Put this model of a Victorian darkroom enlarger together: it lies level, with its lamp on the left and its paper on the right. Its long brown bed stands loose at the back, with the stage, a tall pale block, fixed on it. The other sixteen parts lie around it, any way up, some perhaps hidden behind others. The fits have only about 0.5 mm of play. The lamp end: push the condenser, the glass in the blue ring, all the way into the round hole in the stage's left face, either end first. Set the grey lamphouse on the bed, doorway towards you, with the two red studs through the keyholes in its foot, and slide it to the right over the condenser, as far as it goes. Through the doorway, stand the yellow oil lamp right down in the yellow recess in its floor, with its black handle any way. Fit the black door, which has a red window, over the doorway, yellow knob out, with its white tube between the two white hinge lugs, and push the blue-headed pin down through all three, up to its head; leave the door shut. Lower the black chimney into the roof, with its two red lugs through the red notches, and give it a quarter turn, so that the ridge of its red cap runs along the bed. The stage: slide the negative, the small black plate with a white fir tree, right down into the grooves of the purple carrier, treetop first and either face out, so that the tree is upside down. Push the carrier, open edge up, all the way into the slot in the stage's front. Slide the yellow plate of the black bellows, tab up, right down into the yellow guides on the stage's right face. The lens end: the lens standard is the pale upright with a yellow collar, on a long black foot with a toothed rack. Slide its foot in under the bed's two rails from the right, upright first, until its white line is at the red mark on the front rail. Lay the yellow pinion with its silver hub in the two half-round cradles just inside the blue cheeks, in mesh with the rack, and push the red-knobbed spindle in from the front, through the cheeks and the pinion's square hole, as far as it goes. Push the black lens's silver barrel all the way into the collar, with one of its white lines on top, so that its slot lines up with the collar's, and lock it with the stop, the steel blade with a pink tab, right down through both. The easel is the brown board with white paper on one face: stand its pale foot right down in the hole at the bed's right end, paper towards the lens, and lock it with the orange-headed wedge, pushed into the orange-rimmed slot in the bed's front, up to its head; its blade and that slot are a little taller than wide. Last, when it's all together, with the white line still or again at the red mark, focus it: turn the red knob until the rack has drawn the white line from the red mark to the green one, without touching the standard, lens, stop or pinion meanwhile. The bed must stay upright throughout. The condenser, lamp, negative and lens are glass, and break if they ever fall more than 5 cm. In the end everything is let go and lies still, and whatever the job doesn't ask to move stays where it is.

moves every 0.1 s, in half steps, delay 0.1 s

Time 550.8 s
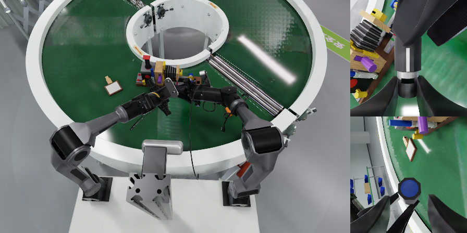C562 R504688381416540537538592487042 L492693381527571565550547427022

R485510515
R485508515
R485508515
R491506512
